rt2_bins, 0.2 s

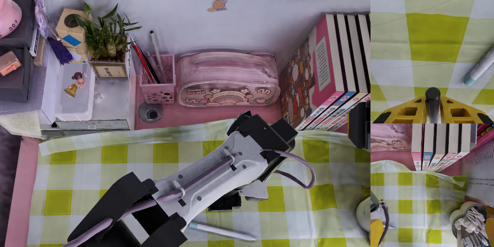R 274 -270 305, 44 3 -90, 1 -100 -3, 94. L 234 -12 58, -3 31 -95, -100 -8 0, 10. Camera 61 31 813, 39 -1 -92, -2 -100 0

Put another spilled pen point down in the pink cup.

0 128 128 128 128 128 128 0 127 128 127 128 128 127 255
